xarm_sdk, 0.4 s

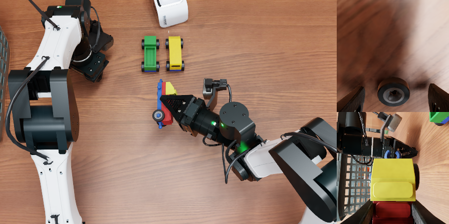R 327 39 115, 54 82 -18, -1 -22 -98, 31. L 455 240 16, -2 0 -100, -52 -85 2, 55. Camera 24 60 916, 33 -3 -94, -4 -100 2
right.set_servo_cartesian([327.1, 39.5, 114.6, -100.7, -6.3, -32.1])
right.set_gripper_position(274)
left.set_servo_cartesian([454.7, 240.2, 16.5, 179.1, 1.0, -31.6])
left.set_gripper_position(482)

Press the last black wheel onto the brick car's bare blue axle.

right.set_servo_cartesian([327.2, 39.3, 114.6, -100.7, -6.3, -32.2])
right.set_gripper_position(0)
left.set_servo_cartesian([454.7, 242.2, 18.4, 179.7, 1.1, -31.7])
left.set_gripper_position(487)
